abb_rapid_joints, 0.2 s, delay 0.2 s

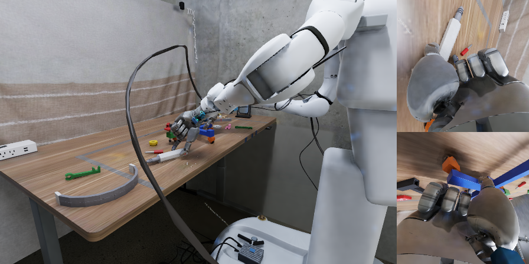R joints -59 -9 -15 -110 -60 -13 37, 547 -40 48, 10 44 -89, -98 21 0, 24, tips -48 -146 233, -46 -178 233, -20 -142 134, 1 -143 131, 21 -149 123. L joints 44 70 47 -128 80 12 -46, 478 271 28, 25 67 -70, 94 -34 1, 47, tips -69 137 220, -69 195 221, -32 149 122, -11 151 120, 9 157 112. Camera -16 916 329, 50 -82 -27, -85 -52 0
T_ROB_R: MoveAbsJ [-59.1,-9.1,-14.6,-110.1,-59.8,-13.2,37.0], vmax, fine, tool0;
T_ROB_R: g_MoveTo 24.1;
T_ROB_R: Set_thumb [-47.9,-145.6,232.5];
T_ROB_R: Set_index [-46.3,-178.0,233.1];
T_ROB_R: Set_middle [-19.9,-142.3,134.2];
T_ROB_R: Set_ring [1.1,-142.9,130.8];
T_ROB_R: Set_little [20.9,-148.7,123.5];
T_ROB_L: MoveAbsJ [44.4,69.7,47.3,-128.1,80.1,11.6,-45.7], vmax, fine, tool0;
T_ROB_L: g_MoveTo 46.8;
T_ROB_L: Set_thumb [-69.4,137.4,220.2];
T_ROB_L: Set_index [-69.1,195.4,220.8];
T_ROB_L: Set_middle [-31.6,148.8,122.2];
T_ROB_L: Set_ring [-10.7,150.6,119.7];
T_ROB_L: Set_little [9.0,156.5,112.4];

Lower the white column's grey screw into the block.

T_ROB_R: g_MoveTo 0.0;
T_ROB_R: Set_thumb [-47.8,-145.2,232.7];
T_ROB_R: Set_index [-46.1,-177.5,233.0];
T_ROB_L: MoveAbsJ [46.0,69.5,45.8,-125.9,80.1,10.7,-43.5], vmax, fine, tool0;
T_ROB_L: g_MoveTo 49.1;
T_ROB_L: Set_thumb [-69.0,138.3,220.1];
T_ROB_L: Set_index [-69.1,195.3,220.8];
